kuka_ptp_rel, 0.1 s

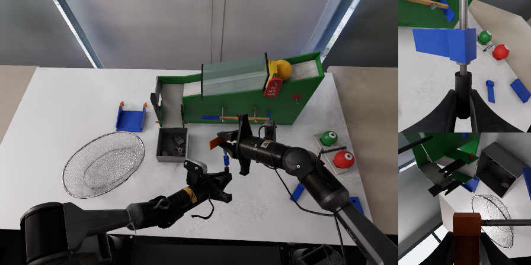R joints 31 74 -57 49 32 61, 289 -35 283, 46 70 -55, -68 -12 -72, 23. L joints -67 87 -32 -22 -30 -26, 215 -50 176, 57 -72 -39, -49 -68 54, 14. Camera 3 0 875, 46 5 -89, 6 -100 -2

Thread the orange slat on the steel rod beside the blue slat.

R: PTP_REL {A1 0.09, A2 -0.23, A3 0.54, A4 0.35, A5 -0.27, A6 -0.38}
R: GRIP(12.2)
L: GRIP(0.0)
